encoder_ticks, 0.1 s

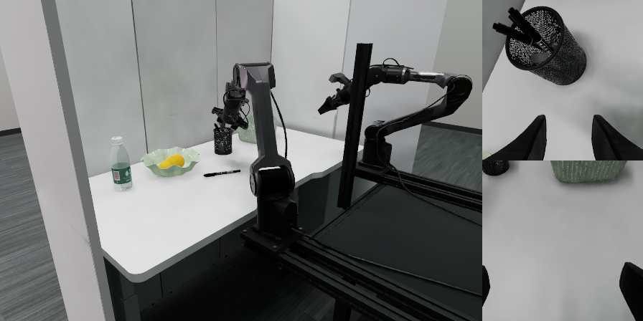R joints 9 30 -26 -7 40 6, 196 -286 218, 76 7 -65, 10 -100 1, 98. L joints -34 117 -91 4 27 38, 460 1 141, 53 -35 -77, -83 -41 -39, 33. Camera -427 862 490, 64 -68 -36, -73 -69 0
2154,2393,1752,1973,2508,2111,98,1663,3384,1015,2091,2354,2477,33

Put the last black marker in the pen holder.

2154,2393,1752,1973,2508,2111,99,1656,3424,966,2139,2572,2700,35
